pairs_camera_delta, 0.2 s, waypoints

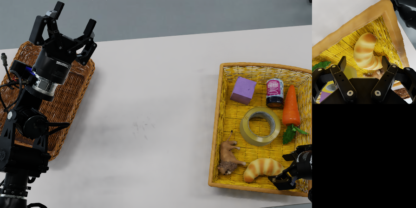R 348 185 1134, -39 21 90, -63 65 -43, 81. L -170 -203 865, 43 -90 -6, -62 -25 -74, 87. Camera 1167, 0 -35 -94

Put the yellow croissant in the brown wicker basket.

R: position x=-2 y=+5 z=+7 rotation rx=-0.1 ry=+0.0 rz=+0.5 grip=-40
